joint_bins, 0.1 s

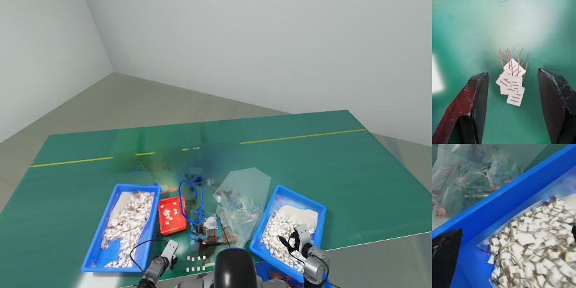R joints 1 -44 -49 -39 9 81 76, 229 -272 197, 72 37 -59, 40 -91 -9, 82. L joints 34 70 13 -28 -50 45 -13, 159 264 17, 39 -18 -90, -40 -91 1, 34. Camera -49 69 1094, 67 -1 -74, 1 -100 2

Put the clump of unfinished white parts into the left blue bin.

128 128 128 128 128 128 128 255 127 127 126 129 129 127 128 102
